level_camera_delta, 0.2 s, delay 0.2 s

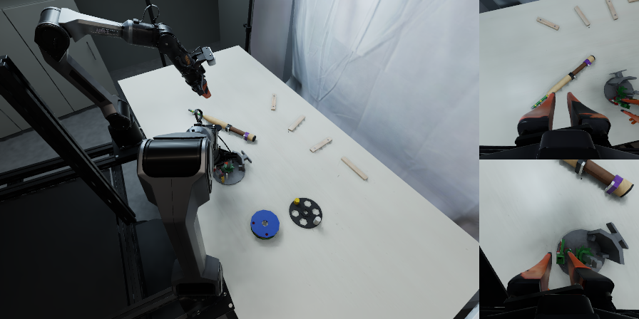R -83 636 474, 0 94 35, 100 0 0, 23. L -114 516 698, 40 90 15, 32 1 -95, 18. Camera 688, 1 79 61, 100 -1 0

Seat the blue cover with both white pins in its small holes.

R502478498500501500502 L500500500500500500499
